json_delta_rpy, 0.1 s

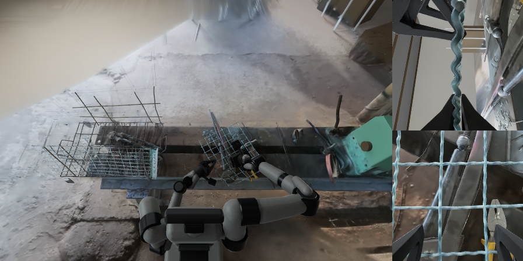R 410 -238 123, 53 28 -80, 47 -88 0, 65. L 383 -118 121, 61 -79 -1, -1 0 -100, 5. Camera -123 4 1231, 54 -1 -84, 0 -100 1

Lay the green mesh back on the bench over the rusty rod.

{"right": {"position": {"x": 1.6, "y": 0.3, "z": -2.1}, "grip": 0.74}, "left": {"grip": 0.00}}
